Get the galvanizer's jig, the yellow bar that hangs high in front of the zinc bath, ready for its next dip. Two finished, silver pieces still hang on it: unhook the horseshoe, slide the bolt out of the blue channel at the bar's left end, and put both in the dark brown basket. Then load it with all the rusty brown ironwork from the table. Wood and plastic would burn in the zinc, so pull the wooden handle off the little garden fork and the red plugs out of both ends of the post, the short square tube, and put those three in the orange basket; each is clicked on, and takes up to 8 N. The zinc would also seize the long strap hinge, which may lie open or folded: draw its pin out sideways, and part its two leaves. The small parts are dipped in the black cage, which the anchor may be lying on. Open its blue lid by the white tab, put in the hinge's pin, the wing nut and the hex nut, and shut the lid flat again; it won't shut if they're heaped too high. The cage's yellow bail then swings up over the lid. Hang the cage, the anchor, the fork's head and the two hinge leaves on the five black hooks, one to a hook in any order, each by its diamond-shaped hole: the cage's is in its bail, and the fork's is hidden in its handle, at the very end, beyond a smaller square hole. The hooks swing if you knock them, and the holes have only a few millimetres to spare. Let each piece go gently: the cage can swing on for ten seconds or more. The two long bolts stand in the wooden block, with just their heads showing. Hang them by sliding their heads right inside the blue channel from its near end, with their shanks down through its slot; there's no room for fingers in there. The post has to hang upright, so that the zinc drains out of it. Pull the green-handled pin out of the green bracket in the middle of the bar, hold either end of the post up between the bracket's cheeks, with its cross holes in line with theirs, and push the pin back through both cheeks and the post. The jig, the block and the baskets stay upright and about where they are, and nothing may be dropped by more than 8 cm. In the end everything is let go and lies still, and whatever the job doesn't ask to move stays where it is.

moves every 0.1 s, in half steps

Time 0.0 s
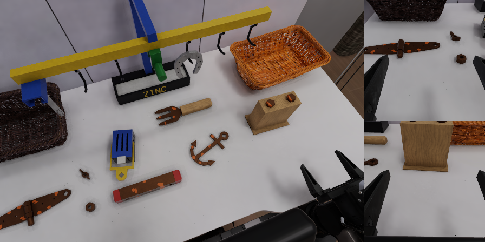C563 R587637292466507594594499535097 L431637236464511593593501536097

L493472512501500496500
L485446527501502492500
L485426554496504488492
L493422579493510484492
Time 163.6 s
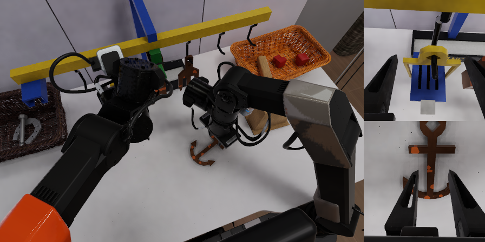C563 R526656311500600500562500421032 L468608330470549582593496536076

L501510498
L502510501
L502508501
L502504501
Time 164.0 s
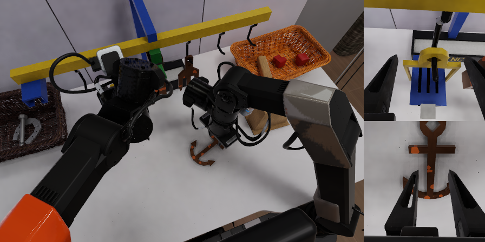C563 R526656311500600500562500421032 L467608330470549582593496537076

hold
hold
hold
hold
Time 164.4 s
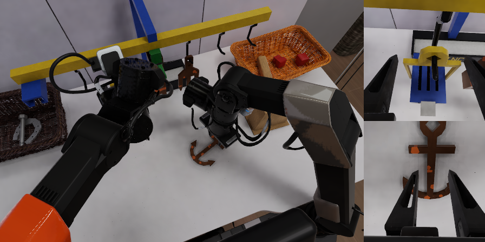C563 R526656311500600500562500421032 L467608330470549582593496537076

L508496475
L516490453
L525486441
L526474439
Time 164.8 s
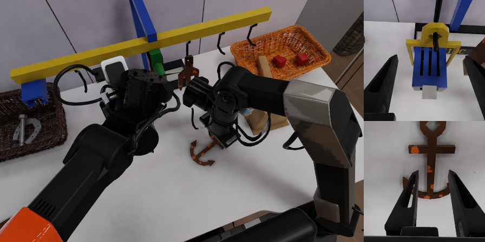C563 R526656311500600500562500421032 L470608323468550581593498538076

L515480461
L508488484
L501494496
hold
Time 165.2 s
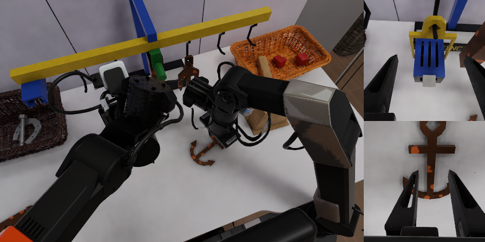C563 R526656311500600500562500421032 L471605319469549582593496537076

hold
hold
hold
hold
hold
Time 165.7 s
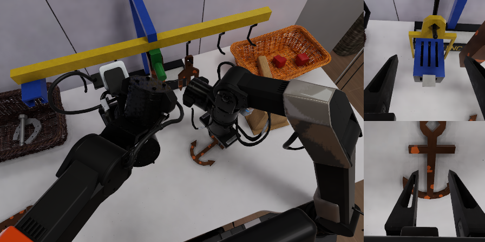C563 R526656311500600500562500421032 L471605319470549582593496537076

hold
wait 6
R498514499502498501500
R498526499
R500530496
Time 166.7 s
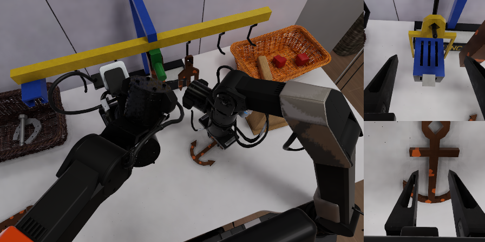C563 R526659312499600500562501422032 L471605319470549581593496537076

R500524496502500501500
R499516497
R501512498
R501512498
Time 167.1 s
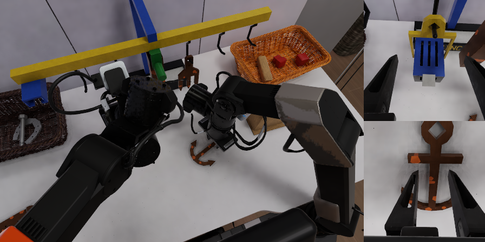C563 R526662311499600501562501422032 L471605319470549581593496537076

R501514498
R501514498
R501512498
R501508498500500500468
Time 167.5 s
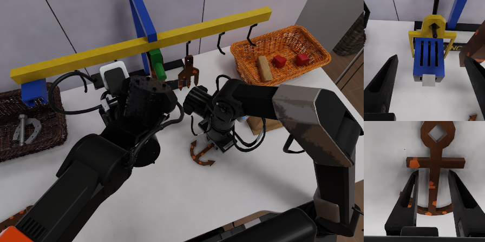C563 R526664311498600501562502422026 L471605319470549581593496537076

R501504498500500500468
R499502497500500500482
R501502496501498498491
R501502496501498498491
R501502496498500499491
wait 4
R502474501503498499491 L478512481497488492500
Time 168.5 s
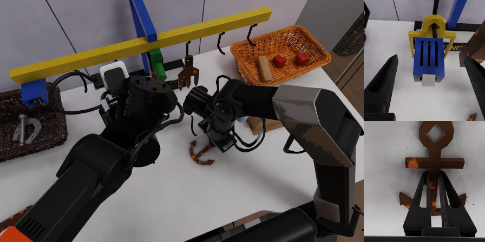C563 R525664312498600501562502422011 L471605319470549581593496537076

R501448503 L457524462492476486500
R498442510513490501491 L431536439488464482500
R496450516522482504491 L414534428487458478500
R504450519532472502491 L406536423485456477500
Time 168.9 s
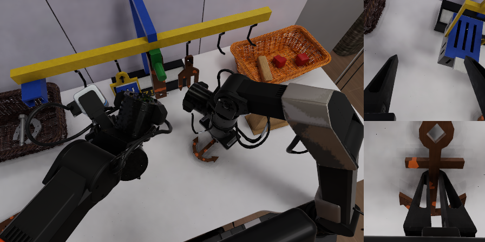C563 R527658313502600510569506428011 L459615307459562567579487560076

R508444524540466501491 L403534424488454476500
R511434526548464499491 L406536423488454476500
R514424525550464498491 L406538421486456475500
R511420526552462499491 L406538421486456475495
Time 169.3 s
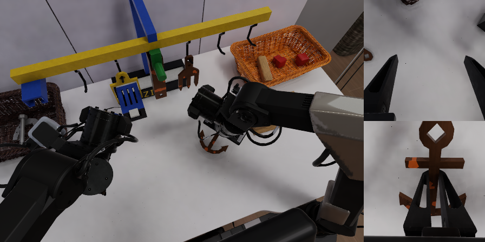C563 R530650318502593536584518449011 L445623294455574550558482579076

R506418528551460501491 L405536420486454475494
R501422530548458504491 L405536420486452475494
R498424533547456505491 L404538422486450475500
R503424531550458504491 L403538424486448475495
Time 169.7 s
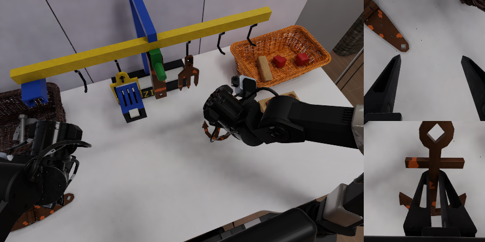C563 R529637325486575565597525492011 L427632278458587525524484596068

R509420531551462502491 L400540427487448473500
R521414528554468499491 L396538430487446472494
R531410525556474498491 L393538433486444471500
R542408514556478494491 L392540436486442471494
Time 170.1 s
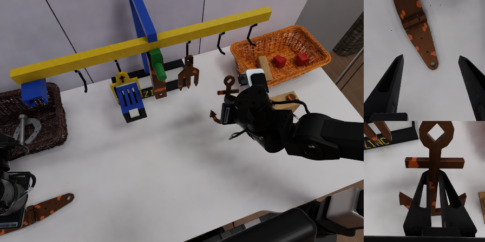C563 R532625331471550582596514525011 L409639265472596505488491599062

R552406510559484493491 L390544440484442470495
R549414506549492495491 L404542450485450473495
R545428505539496498491 L417542459488458476500
R528444515526500504491 L447546477493476484500
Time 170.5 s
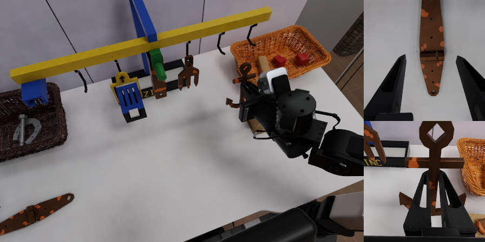C563 R540613332468527591594498534011 L393646256489599492459503591057

R518456526518502509491 L468548490495488490500
R506466534512500509491 L484546498501496492500
R504470538509500510491 L490546498500500494500
R503480525504502506491 L493528497
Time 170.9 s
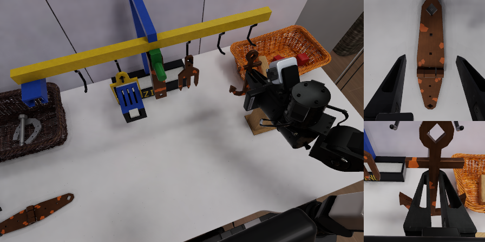C563 R541608338467519592594500534011 L391654256494599491457506590057

R502484511 L496512499
R500486504 L496502500
R501488503 L496502500
R501488503 L496500500
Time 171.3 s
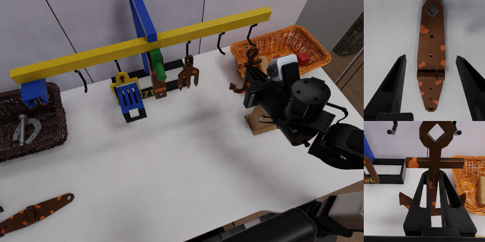C563 R541607338467519593594500533011 L391655256494599490457506590057

R501490503 L496500500
R499492502
R500496500
hold
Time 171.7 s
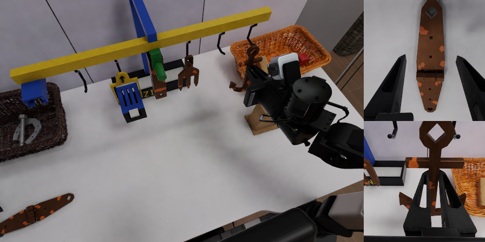C563 R541607339467518593594500533011 L390655256494599491457506590057

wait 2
R512508513
R525516525
R533524532498502499491
R530526529
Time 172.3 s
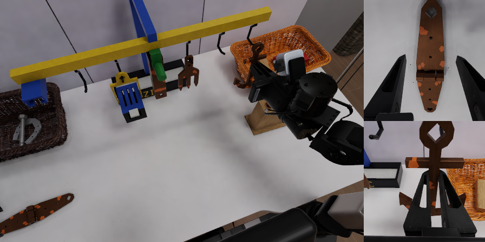C563 R545608342467517593594502534011 L390655256494599491457506590057

R517516517
R508510507
R498508510
R496510516
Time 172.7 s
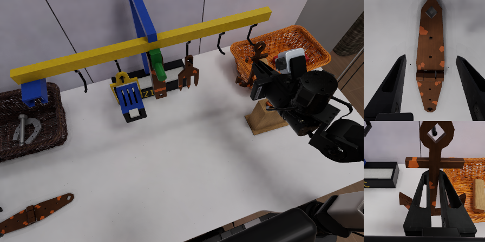C563 R547609345467518593594502533011 L390655256494599491457506590057

R494514521
R491514522
R491512522
R492514521
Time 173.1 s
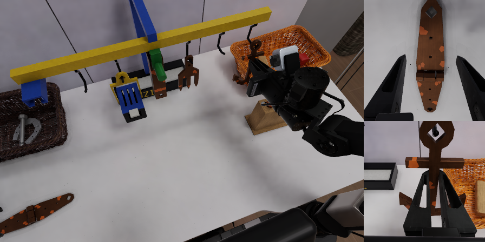C563 R545612349467518593594501533011 L390655256494599491457506590057

R497512514
R497510514
R494506515
R494506515
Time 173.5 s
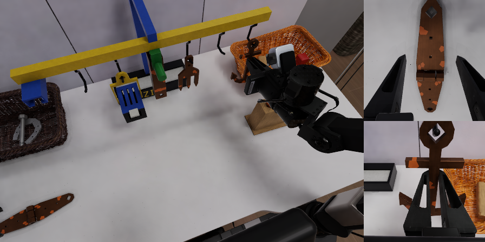C563 R545613351467518593594501533011 L390655256494599491457506590057

R494506515
R496504516
R495502518
R496502511
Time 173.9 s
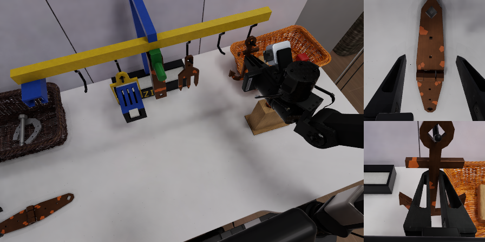C563 R544614354467518593594501533011 L390655256494599491457506590057

R498502506
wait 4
R500502500
R500504500
R500506500
